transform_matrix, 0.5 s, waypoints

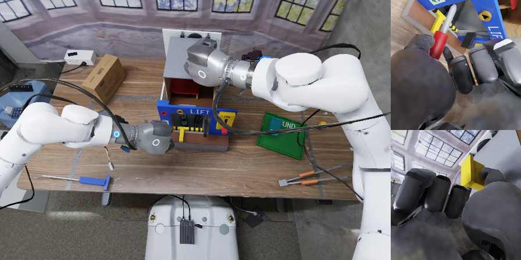R 585 -13 450, 93 0 -38, -7 -98 -17, 18, tips -50 -146 237, -47 -172 236, -21 -141 139, -5 -146 136, 10 -156 126. L 437 117 231, 62 -4 -79, -4 -100 1, 20, tips -44 148 226, -45 178 225, -19 147 133, 2 149 132, 19 156 121. Camera 150 12 880, 44 -1 -90, 1 -100 2
right matrix: 0.372 -0.070 0.926 0.585 -0.180 -0.984 -0.002 -0.013 0.911 -0.166 -0.379 0.450; gripper: 0.018; thumb: -0.050 -0.146 0.237; index: -0.047 -0.172 0.236; middle: -0.021 -0.141 0.139; ring: -0.005 -0.146 0.136; little: 0.010 -0.156 0.126
left matrix: 0.786 -0.044 0.616 0.437 -0.028 -0.999 -0.035 0.117 0.617 0.010 -0.787 0.231; gripper: 0.020; thumb: -0.044 0.148 0.226; index: -0.045 0.178 0.225; middle: -0.019 0.147 0.133; ring: 0.002 0.149 0.132; little: 0.019 0.156 0.121

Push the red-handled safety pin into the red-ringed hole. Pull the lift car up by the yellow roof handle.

right matrix: 0.361 -0.062 0.931 0.585 -0.189 -0.982 0.008 -0.010 0.913 -0.179 -0.366 0.467; gripper: 0.000
left matrix: 0.788 -0.046 0.614 0.452 -0.031 -0.999 -0.034 0.118 0.615 0.008 -0.788 0.232; gripper: 0.000
